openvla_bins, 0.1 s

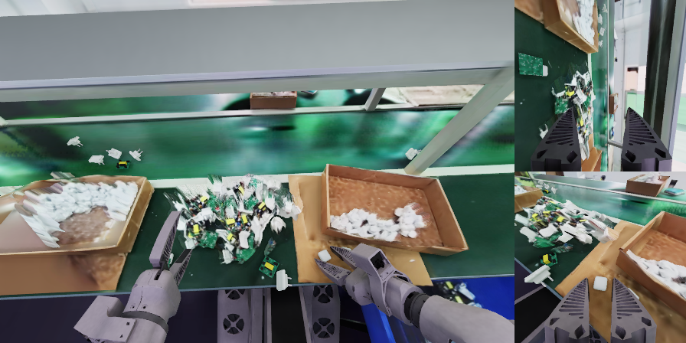R 207 253 583, -34 3 94, 84 -45 31, 55. L -181 152 470, 3 -52 85, -2 -85 -52, 119. Camera 646, -2 -60 -80

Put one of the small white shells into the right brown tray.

128 128 128 128 129 127 33 128 128 128 128 128 128 253
